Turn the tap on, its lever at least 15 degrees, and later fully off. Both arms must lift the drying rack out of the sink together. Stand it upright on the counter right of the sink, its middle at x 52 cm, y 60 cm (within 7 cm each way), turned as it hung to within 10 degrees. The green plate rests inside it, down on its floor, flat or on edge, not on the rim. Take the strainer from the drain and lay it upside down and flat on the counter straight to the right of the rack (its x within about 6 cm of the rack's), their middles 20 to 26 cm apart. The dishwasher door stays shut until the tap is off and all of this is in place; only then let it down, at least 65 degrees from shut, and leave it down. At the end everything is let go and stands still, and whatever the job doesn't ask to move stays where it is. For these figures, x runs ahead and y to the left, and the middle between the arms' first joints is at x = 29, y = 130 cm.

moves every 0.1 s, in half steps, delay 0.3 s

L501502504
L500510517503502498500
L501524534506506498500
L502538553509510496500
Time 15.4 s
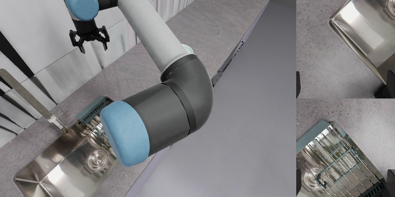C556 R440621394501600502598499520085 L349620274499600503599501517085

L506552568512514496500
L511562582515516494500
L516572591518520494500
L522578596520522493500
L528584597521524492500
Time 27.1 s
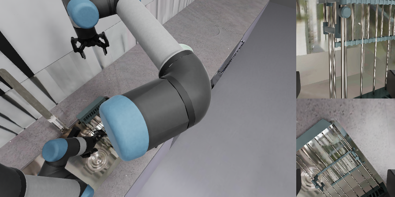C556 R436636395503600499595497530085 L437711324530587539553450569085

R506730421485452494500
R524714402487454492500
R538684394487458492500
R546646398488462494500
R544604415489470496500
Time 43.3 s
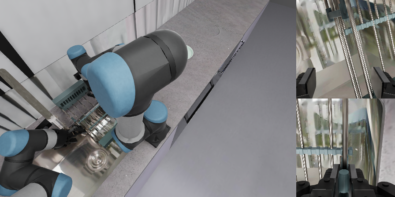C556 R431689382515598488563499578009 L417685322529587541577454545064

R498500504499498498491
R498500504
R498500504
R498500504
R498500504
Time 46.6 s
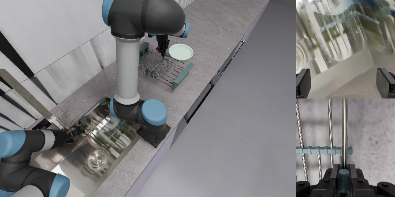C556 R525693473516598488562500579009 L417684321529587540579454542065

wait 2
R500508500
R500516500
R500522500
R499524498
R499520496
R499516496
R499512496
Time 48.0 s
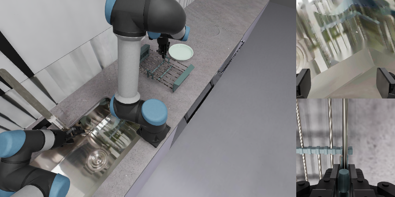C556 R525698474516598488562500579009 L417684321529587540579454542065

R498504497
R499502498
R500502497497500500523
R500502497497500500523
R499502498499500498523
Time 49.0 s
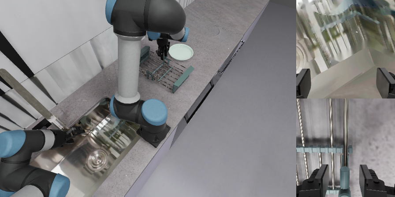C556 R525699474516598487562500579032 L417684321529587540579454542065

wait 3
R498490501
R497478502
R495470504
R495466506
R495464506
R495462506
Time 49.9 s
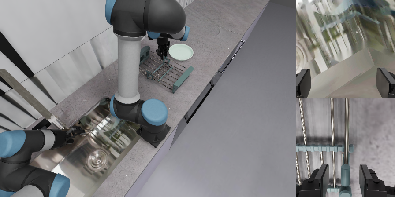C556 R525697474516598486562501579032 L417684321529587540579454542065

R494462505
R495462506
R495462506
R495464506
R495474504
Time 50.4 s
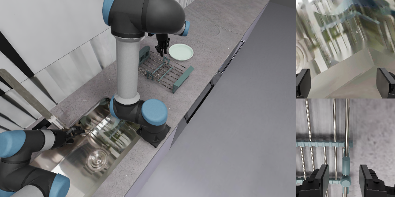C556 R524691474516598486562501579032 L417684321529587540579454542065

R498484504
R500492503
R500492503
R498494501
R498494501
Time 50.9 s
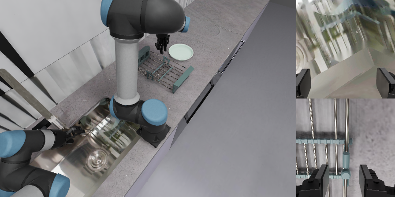C556 R523687475516598486562501579032 L417684321529587540579454542065

R498496501
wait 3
R501500502
R503500508502506496500
R508502517502514493500
R510506527503524490500
R514510535504530489500
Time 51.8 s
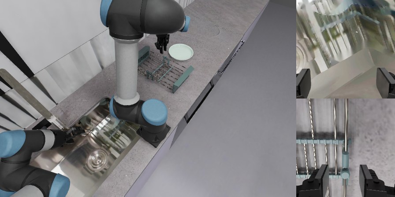C556 R523686476516598487562500578032 L417684321529587540579454542065

R513514540506536488500
R516516545506540485500
R516520551508544484500
R518522554508546481500
R518524557510548480500
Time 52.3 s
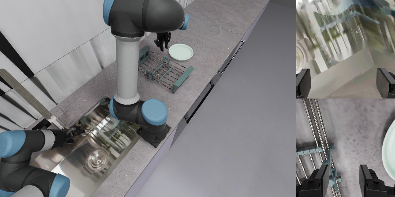C556 R526687484522597487579490560032 L417684321529587540579454542065

R516524558512550479500
R515526556514550479500
R514528555516548481500
R512530553516546481500
R508530551515544484500
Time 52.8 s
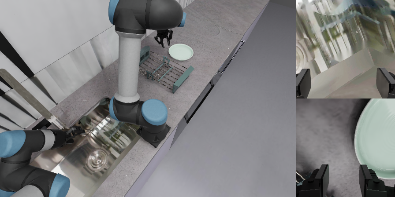C556 R529690497532594486593472525032 L417684321529587540579454542065

R508528547515542484500
R508526541514536485500
R506526535512532486500
R505524526510526490500
R503520520507520492500
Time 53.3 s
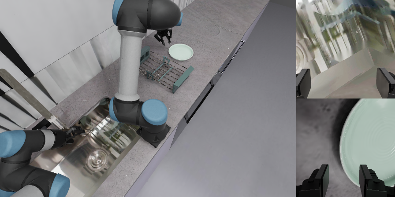C556 R531695509540591487590459488032 L417684321529587540579454542065

R503516510504510495500
R501512504
R502510499
R500510497
R500510497
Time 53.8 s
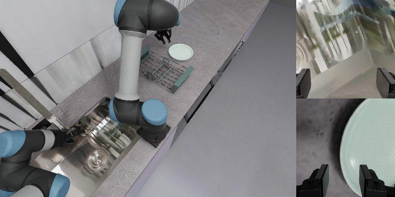C556 R532697513543589487585455473032 L417684321529587540579454542065

R502510499
R502506499
R502504499
hold
hold
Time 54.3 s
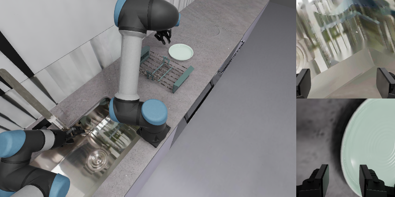C556 R532698513543589486585455473032 L417684321529587540579454542065

R504512499
R507520500
R511528502500500500491
R513528500500500500491
R513530500500500500489
R513530498
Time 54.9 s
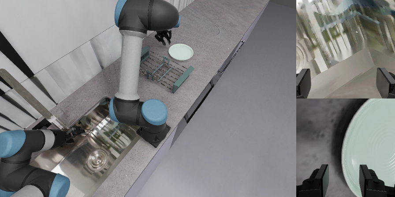C556 R533701513543589486585455473032 L417684321529587540579454542065

R513532498
R515530494
R514526495
R511520494
R508516497
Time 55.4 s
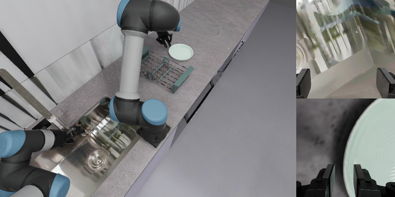C556 R535706513543589487585455473021 L417684321529587540579454542065

R508516497
R508514497
R508514497
R505510496
R503506498
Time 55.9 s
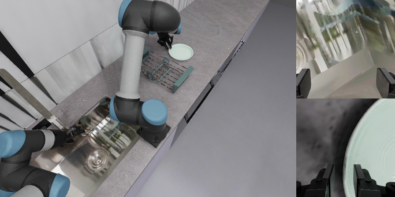C556 R538711513543589487585455473021 L417684321529587540579454542065

R502502496
R502502496
hold
hold
R502500499500500500479
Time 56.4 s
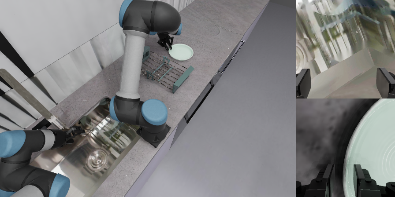C556 R538712512543589486585455473021 L417684321529587540579454542065

R500500500500500500479
R500500500500500500480
R500500500500500500494
R500500500500500500494
R500500500500500500494
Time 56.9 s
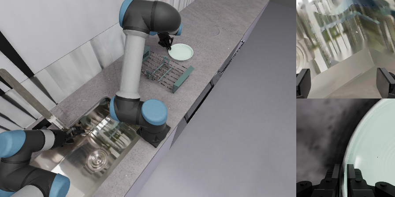C556 R538712512543589486585455473006 L417684321529587540579454542065

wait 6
R500490500
R500480500
R498472501
R500466503
R501464504
R501460504
R501460504
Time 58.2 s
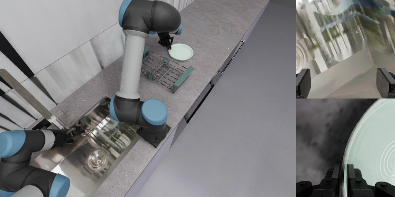C556 R538709512543589485585454474006 L417684321529587540579454542065

R501460504
R500460507
R500458507
R500458507
R501458504
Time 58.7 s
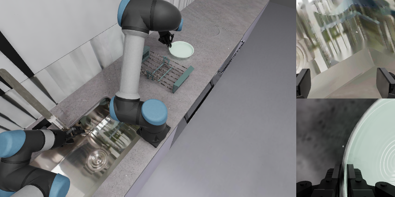C556 R538704511543589485585454474006 L417684321529587540579454542065

R501460504
R501462504
R499472506
R499482506
R501488504
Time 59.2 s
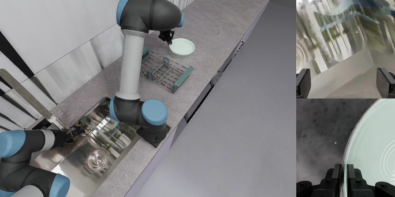C556 R538697512543589485585454474006 L417684321529587540579454542065

R501488504
R501488504
R499488506
R500492503
R500494503
hold
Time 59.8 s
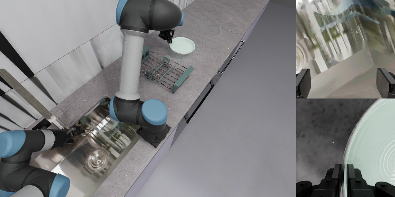C556 R538695512543589486585455473006 L417684321529587540579454542065

hold
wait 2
R494494492502502499494
R480482473506508495494
R460464443513514488494
R441450412521518482494
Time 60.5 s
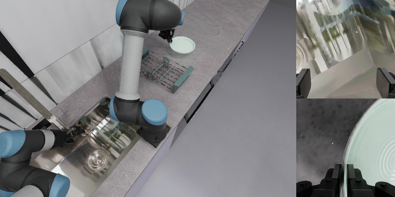C556 R538694512543589486585455473006 L417684321529587540579454542065

R429440386529522478494
R427440362535524476494
R430444347539526478494
R437454340540526480494
R448466344538524484494
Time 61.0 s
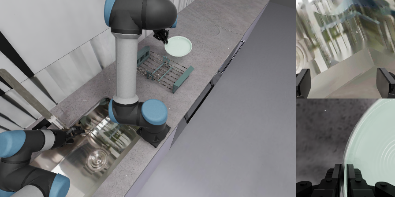C556 R525683492553584495573451453006 L417684321529587540579454542065

R460478360534520485494
R473486388527516490494
R484494429518510494494
R493498468506504498494
R498502491
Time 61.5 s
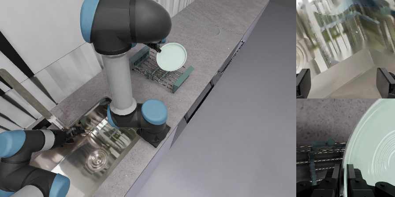C556 R514675459564576507557460428006 L417684321529587540579454542065

hold
hold
hold
hold
hold
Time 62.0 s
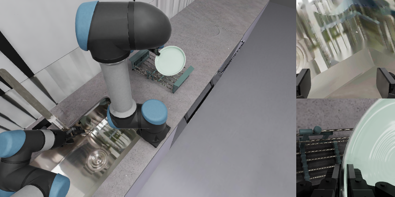C556 R513675455565576509555461426006 L417684321529587540579454542065

hold
R502514499
R502524499
R502532499
R500530500
R500532500
R502532499
R502534499
R502534499
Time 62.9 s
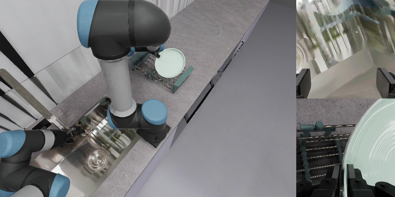C556 R513680455565576509555461426006 L417684321529587540579454542065

R500534500
R502534499
R502532499
R500532497
R500532500
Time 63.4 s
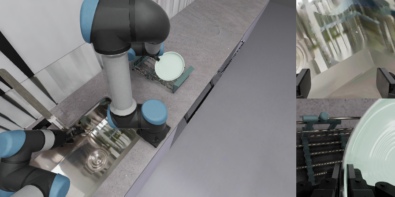C556 R513687455565576509555461426006 L417684321529587540579454542065

R500534500
R502534499
R500534497
R499530496494500505494
R496526495487500510494
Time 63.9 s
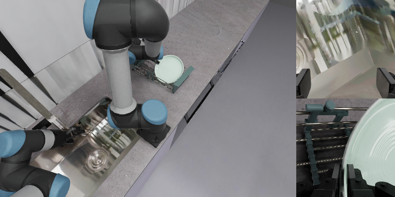C556 R513694455565576509555461426006 L417684321529587540579454542065

R494522492481500514494
R494520492480500517494
R494520492479500518494
R495518494479502518494
R496518498479502518494
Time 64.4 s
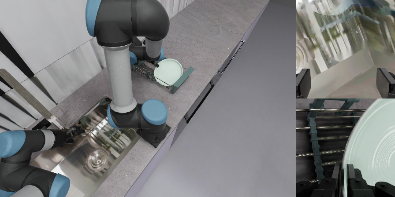C556 R512700453560580502558459429006 L417684321529587540579454542065

R496518498477500520494
R497518500479500518494
R497516500479500516494
R501514502484502512494
R501514502484500512494
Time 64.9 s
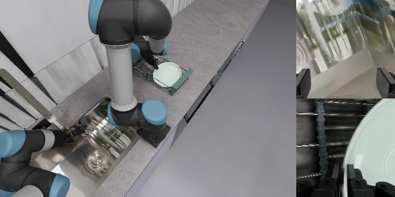C556 R511704452547587486564455438007 L417684321529587540579454542065

R501510502492500509494
R500506503496500505494
hold
hold
R501500502500500500516
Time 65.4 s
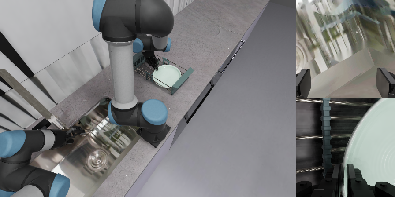C556 R511706452541589478567455442006 L417684321529587540579454542065

R501500502500500500516
R500500500500500500516
R500500500500500500506
R500500500
hold
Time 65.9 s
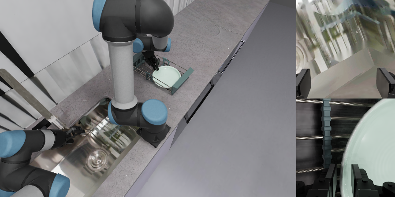C556 R511706452541589478567455442022 L417684321529587540579454542065

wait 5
R495492504
R492482506
R488472507
R488468507
R488466507
R490466507
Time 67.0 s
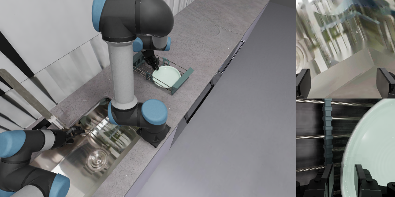C556 R510705452541588478567454442022 L417684321529587540579454542065

R492464506
R494464505
R495462504
R495462504
R495462504
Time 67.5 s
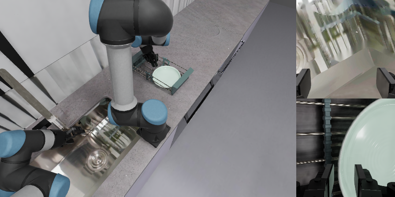C556 R508698453541588477567454442022 L417684321529587540579454542065

R492464503
R492466503
R495466504
R497476502
R497486502
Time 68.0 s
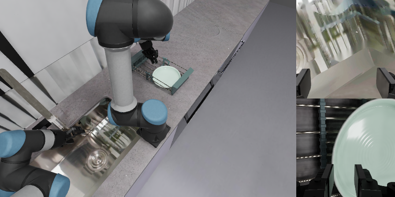C556 R508691454541588477567454442022 L417684321529587540579454542065

R498494501
R498494501
R498496501
R498496501
hold
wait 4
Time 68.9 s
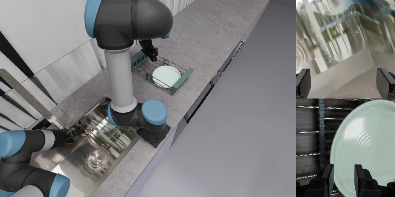C556 R507688454541589478567454442022 L417684321529587541579454541065

L498502501501502502500
L493506500502504503500
L486514501502508506500
L477524500503512508500
L470532497504518512500
L462538496505522514500
L457542492506526515500
L451548492508528517500
L448550487507530520500
